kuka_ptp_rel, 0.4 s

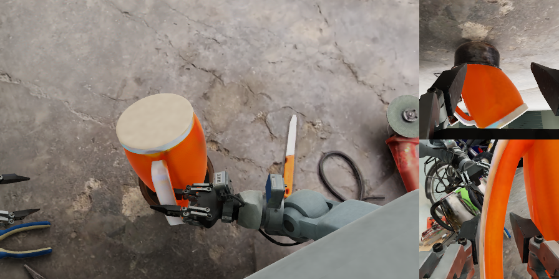R joints -67 68 -13 64 49 30 -46, 336 51 178, 51 86 5, 77 -43 -47, 32. L joints 9 -40 58 -49 143 27 -65, 459 271 174, -5 -71 -71, 100 -6 0, 66. Camera 107 50 1189, 28 -14 -95, -44 -90 0

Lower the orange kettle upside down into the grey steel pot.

R: PTP_REL {A1 -1.76, A2 -2.27, A3 0.83, A4 0.59, A5 1.49, A6 1.11, A7 -2.14}
R: GRIP(43.7)
L: GRIP(65.9)
